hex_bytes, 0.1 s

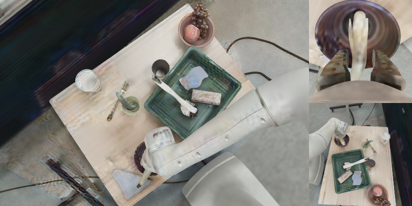R -21 803 -170, -13 94 -32, 96 3 -28, 45. Camera 888, -1 100 9, 100 1 0

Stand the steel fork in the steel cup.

7F47EC7CF80080E802B01
